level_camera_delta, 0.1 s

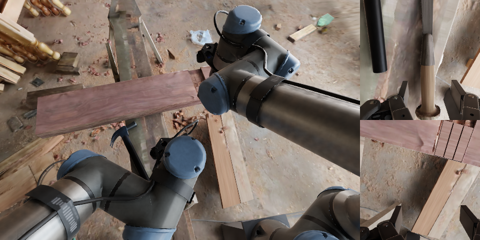R 155 548 379, 0 100 1, 85 0 52, 73. L 29 614 88, 0 100 0, 86 0 51, 56. Camera 699, 6 89 46, 100 -6 0

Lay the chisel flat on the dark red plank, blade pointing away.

R500500500500500500499 L498547503500500500500
